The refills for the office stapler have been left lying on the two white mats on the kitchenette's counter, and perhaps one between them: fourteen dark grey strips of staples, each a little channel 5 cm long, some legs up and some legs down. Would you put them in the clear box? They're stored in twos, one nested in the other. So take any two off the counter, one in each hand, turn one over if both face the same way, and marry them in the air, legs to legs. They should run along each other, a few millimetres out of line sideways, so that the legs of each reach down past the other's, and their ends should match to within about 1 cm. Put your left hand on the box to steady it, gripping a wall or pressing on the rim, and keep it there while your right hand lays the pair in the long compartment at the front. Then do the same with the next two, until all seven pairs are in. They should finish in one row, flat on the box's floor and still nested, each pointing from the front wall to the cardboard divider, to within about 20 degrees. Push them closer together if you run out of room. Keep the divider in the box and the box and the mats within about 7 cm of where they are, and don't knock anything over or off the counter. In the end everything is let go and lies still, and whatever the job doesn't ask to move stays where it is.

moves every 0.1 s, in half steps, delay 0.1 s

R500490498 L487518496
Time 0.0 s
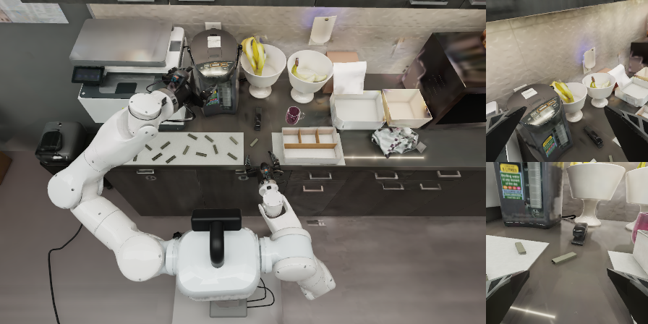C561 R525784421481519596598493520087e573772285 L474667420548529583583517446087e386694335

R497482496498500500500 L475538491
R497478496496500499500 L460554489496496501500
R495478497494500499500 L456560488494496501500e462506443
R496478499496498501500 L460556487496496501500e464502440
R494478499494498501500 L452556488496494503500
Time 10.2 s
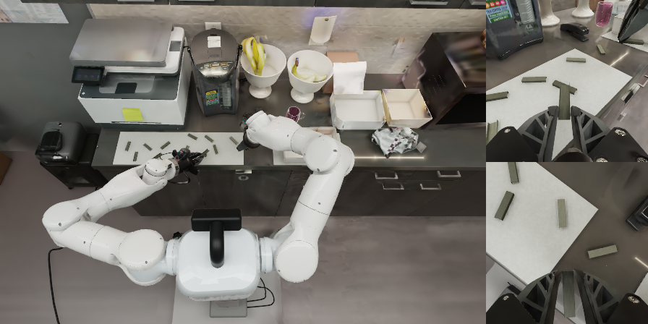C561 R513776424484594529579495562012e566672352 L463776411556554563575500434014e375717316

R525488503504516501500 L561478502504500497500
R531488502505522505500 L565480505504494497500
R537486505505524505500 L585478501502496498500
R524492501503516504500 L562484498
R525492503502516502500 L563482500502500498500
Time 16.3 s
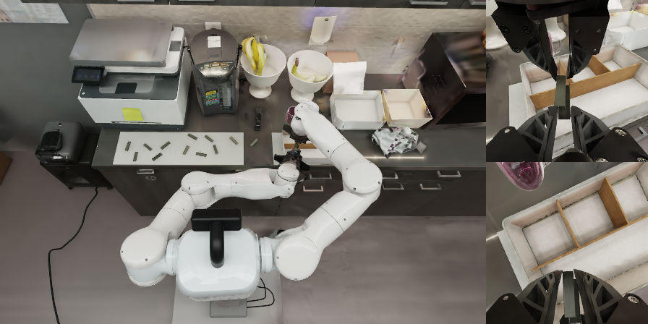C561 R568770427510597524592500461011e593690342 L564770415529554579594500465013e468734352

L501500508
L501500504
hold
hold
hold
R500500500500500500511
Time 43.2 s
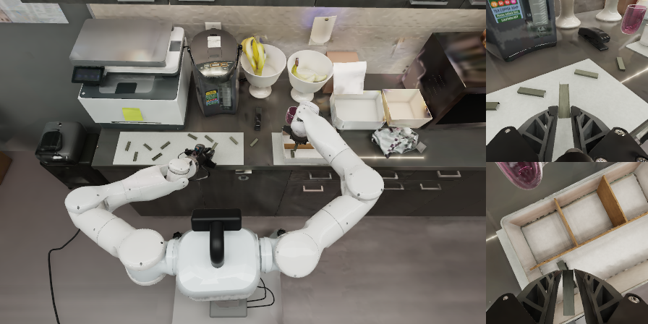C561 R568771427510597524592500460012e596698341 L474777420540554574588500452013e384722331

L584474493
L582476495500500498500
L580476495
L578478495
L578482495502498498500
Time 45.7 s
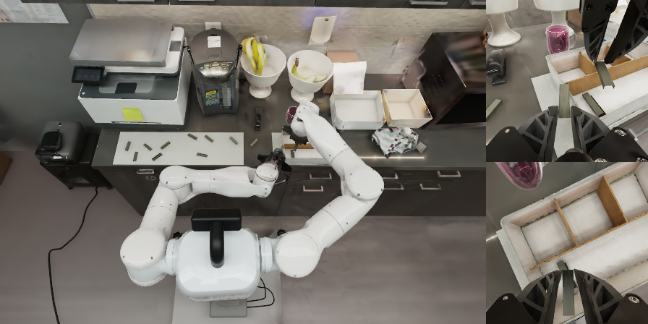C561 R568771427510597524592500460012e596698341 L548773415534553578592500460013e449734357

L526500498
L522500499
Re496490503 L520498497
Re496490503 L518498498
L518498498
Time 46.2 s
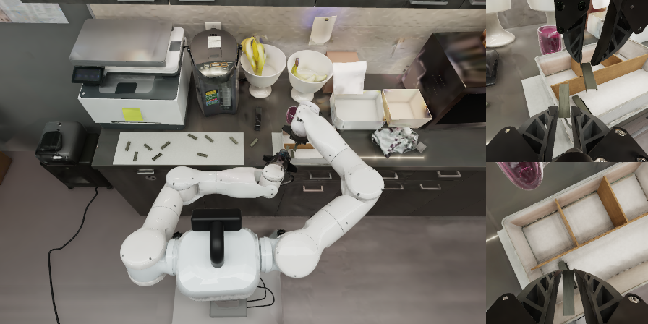C561 R568770427510597524592501460012e596698341 L554773415534553578592500460013e454734356

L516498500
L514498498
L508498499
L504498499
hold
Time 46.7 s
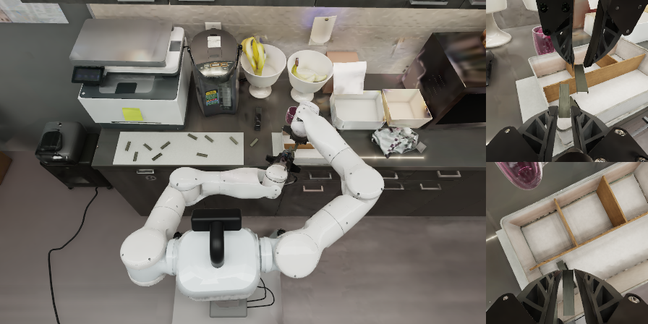C561 R568770427510597524592500460012e596697341 L556773414534553578591500460013e457733356

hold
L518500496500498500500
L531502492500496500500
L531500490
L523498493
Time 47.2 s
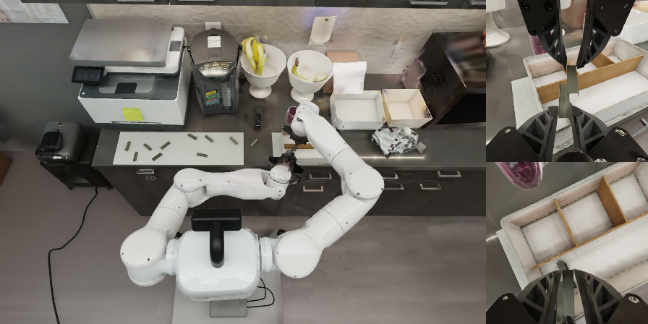C561 R568770427510597524592500460012e596697341 L560773413533553578592500461013e461733355

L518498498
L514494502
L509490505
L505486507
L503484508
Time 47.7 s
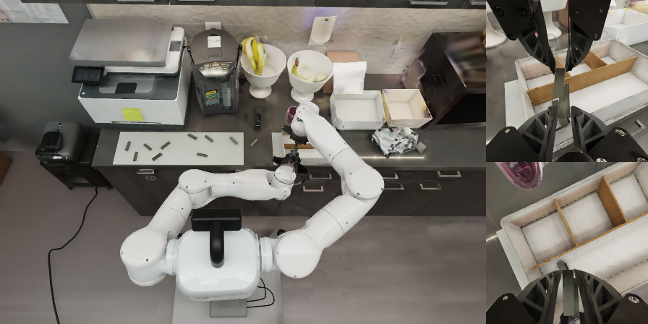C561 R568770427510597524592500460012e596697341 L563773413533553578592500461013e465733353

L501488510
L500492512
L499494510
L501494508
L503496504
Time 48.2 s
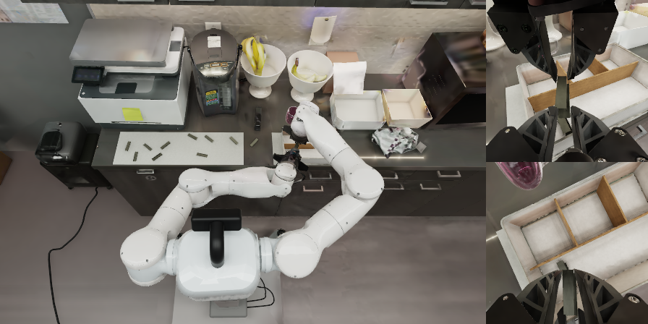C561 R568770427510597524592500460012e596697341 L564771416533553578592500461013e465732354

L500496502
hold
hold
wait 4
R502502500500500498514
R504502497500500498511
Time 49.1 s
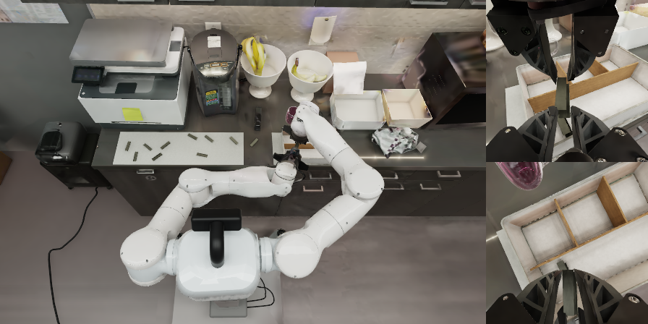C561 R568770427510597524592500460014e596697341 L564771416533553578592500461013e465732354

R501504494500498500506
R500504488
R499504490
R499504494
R502502498500500500494
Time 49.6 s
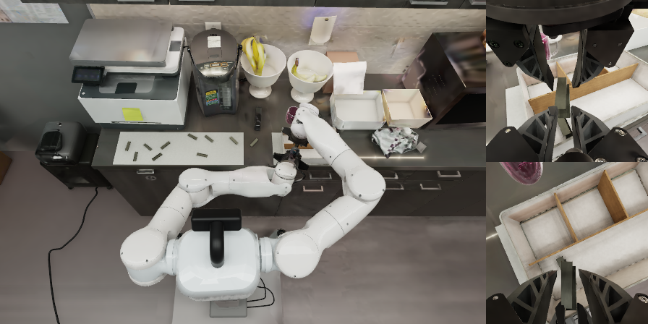C561 R567771425510597524592500461022e597697340 L564770416533553578592500461013e465731354

R504500497500500500494
R504500497500500500490
R502500500500500500493
R502500500500500500495
R502500500500500500495
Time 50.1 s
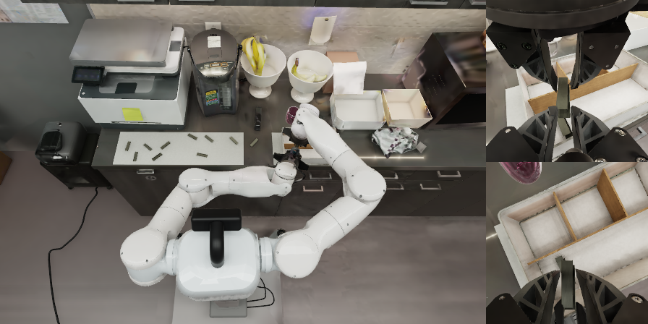C561 R567771424510597524592500461015e597698339 L564770416533553578592500461013e465731354

R502500500500500500495 L500500500502500500514
R502500500500500500505
L500502500500500502496
L500502500500500500489
L502500500500500500493
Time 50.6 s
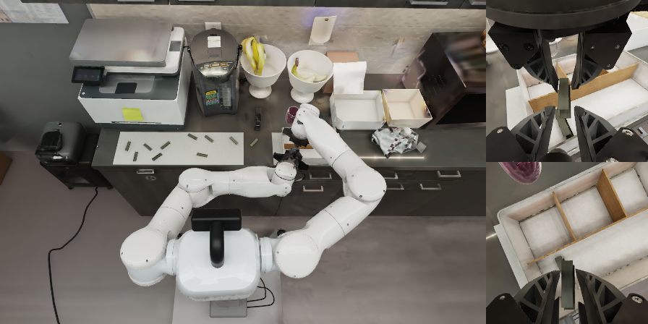C561 R568771424510597524592501461015e597698339 L564770416533552579592500461018e465731354

hold
hold
hold
L499500496500500500513
L499500494500500500513
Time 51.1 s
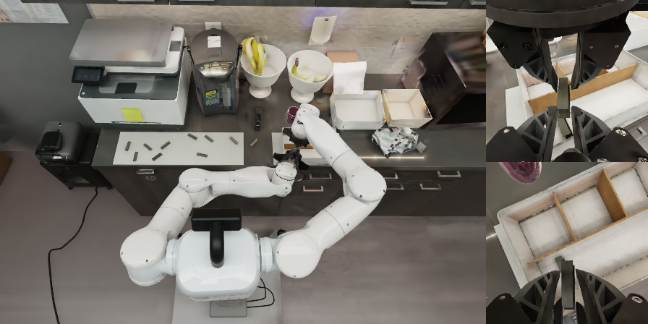C561 R568771424510597524592501461015e598698339 L564770416533552579592500461017e466732354

L501500490500500500522
L500502486500500500516
R504502501500484500500 L494512489510496497482
R510504503500466500500 L489520495521492491475
R514506502500462500500 L485532494523492491486
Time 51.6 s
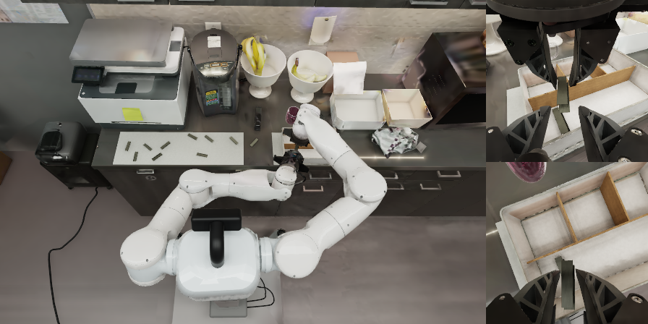C561 R568772425508597525595500470015e598698339 L564770414533546582593500463024e465733353

R514506502500464500500 L485532492523492493500
R514504502498464500500 L491532493514494496500
R514504502498464498500 L497534496
R510528503500480500500 L502518498
R504552499 L500512498
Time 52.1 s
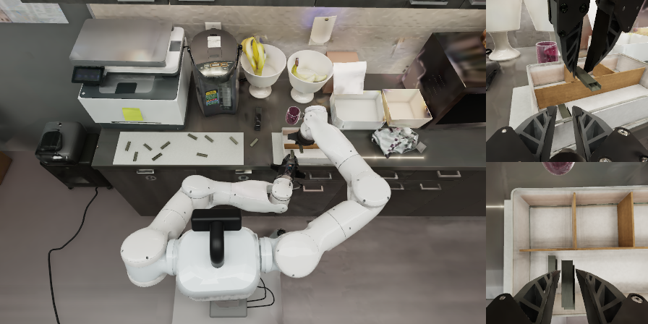C561 R572773425500597526600499503015e600700336 L561776414530533589595500468016e466739350

R502562498 L499510496
R500554500 L499510496e497514492
R498532500e493494507 L499510496e497516492
R498526500e493488509 L499512496
R503526504 L499510496
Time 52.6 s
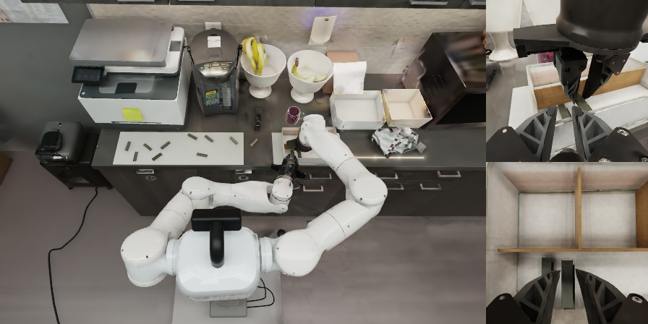C561 R572785425499597526600500504015e600703337 L562776414530533590595500468016e466740350

R504522501 L499510496
R502518500 L499510496
R500516502 L499510496
R500512500500502500514 L499510496
R500506500500502500506e497490505 L499510496
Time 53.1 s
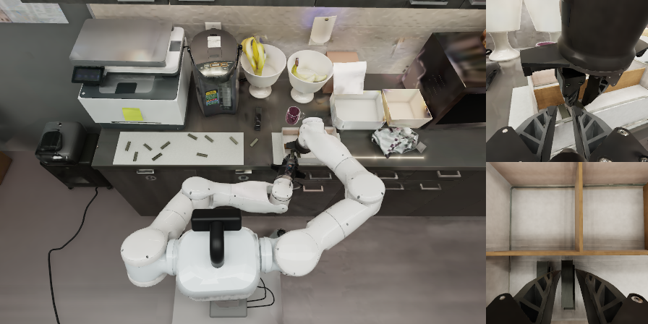C561 R572790426499597526600500504017e599703338 L562776414530533590595500468016e466740350

Re496490503 L499510496
L499510496
L499510496
L499510496
L499510496
R500496498 L499510496
R500488498 L499510496
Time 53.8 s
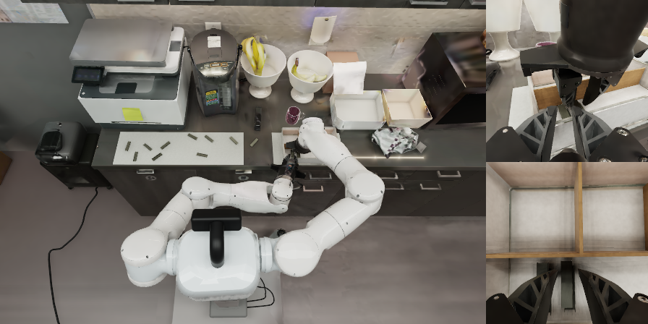C561 R572790426499597526600500503021e599702338 L562776414530533590595500468016e466740350

R500484500 L499510496
R499480504 L499510496
R499480504 L499510496e497516492
R499480504e496476501 L499510496e497516492
R499486504e494478503 L499510496
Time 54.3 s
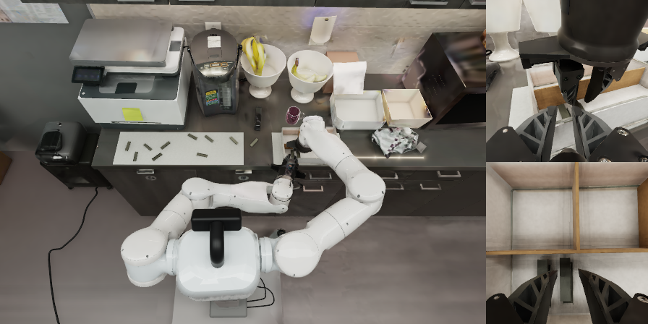C561 R572787425500597525600500503021e599701338 L562776414530532590595500468016e466741349

R501490504 L500510498
R498494502 L500510498
R496494503 L499510496
R496496503 L497510496
R496496503 L497510496
R498496502 L497510496
R498496502 L498510498
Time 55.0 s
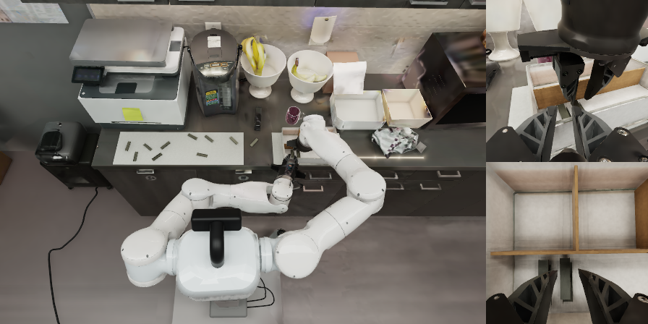C561 R572786426500597525600500503021e599698338 L562776414530533590595499468016e466742349

L498510498
L497510496
L497510496
L498510498
L498510498
R500484500 L500502498
R500466500 L500494500
R500454500 L492482499
R500452500 L484470500
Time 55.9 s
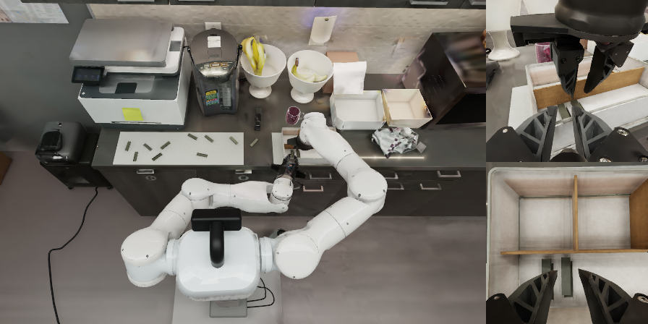C561 R572782426500597525600500503021e599696338 L562776413530534589595500468016e464741349

R496458501 L458472504
R492466501e494470499 L434482505
R492470501e490468501 L422492506
R490476501 L422496506500502500500
R484482502 L422498505
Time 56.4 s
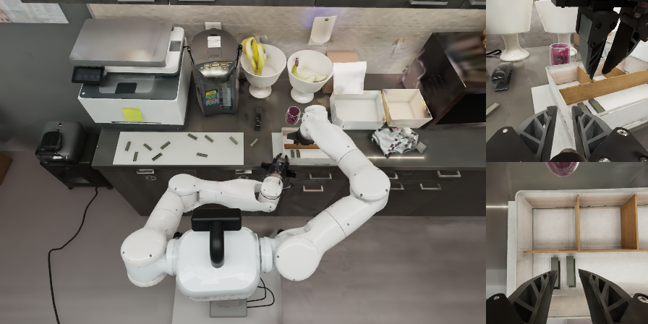C561 R570772426499597526600500503021e598691337 L550773412531535588594500467016e452741353

R476484503 L418498507e417510499
R486490502 L446496505e447510495
R484496502 L446498505502500500500
R478500503500498498500e482478513 L438496502502504500500
R471498506e478474515 L420500505
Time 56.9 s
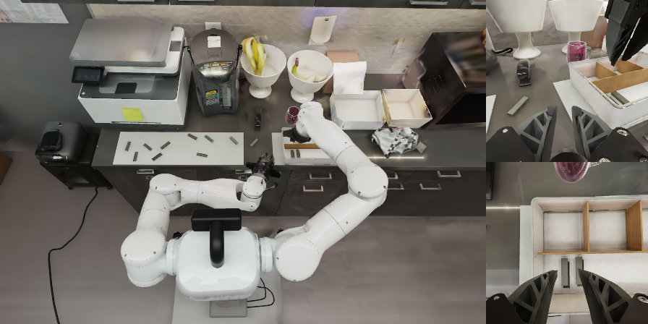C561 R565769427499597526600500503021e596688338 L534773412533535588594499465016e436742353

R486498502 L446498505
R486502504500498500500 L448496505502502502500
R478504505500496500500 L437494500
R473504506 L418498505502502500500
R482502504 L446498505
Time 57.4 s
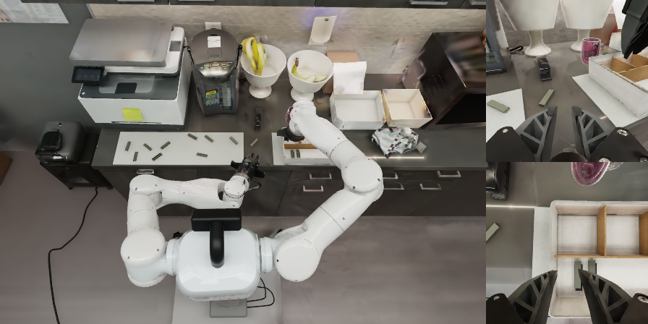C561 R559769428499597526600500506021e592685341 L519774412535535587593499462016e420740351

R483504506502496500500e485484508 L444496506502502502505
R479504507502494500500e481482509 L437494500502504502505
R478502505502494498500 L418498505502502502500
R486504504 L444496506
R482504502500496500500 L444496506500502502500
